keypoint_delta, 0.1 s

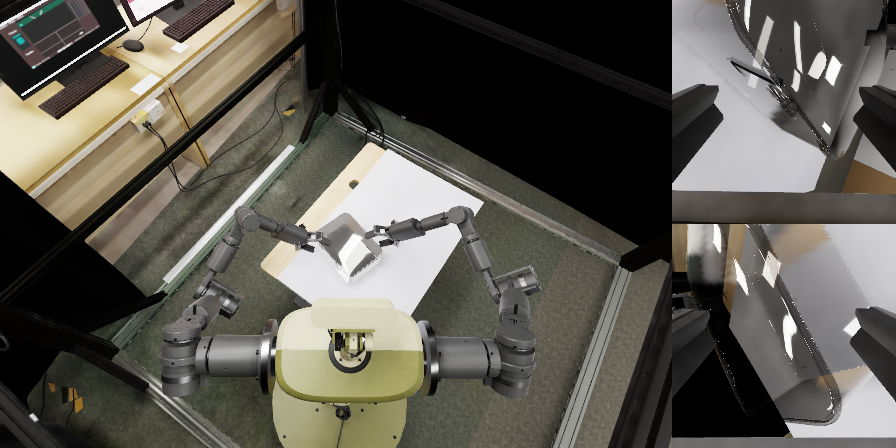R 156 1283 587, -75 66 3, 66 75 -2, 78. L -36 1287 561, 75 66 -5, 66 -75 -3, 78. Camera 1387, 1 89 46, 100 -1 0

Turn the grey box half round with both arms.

R508503489500500502500501501 L495503510499499501499499502
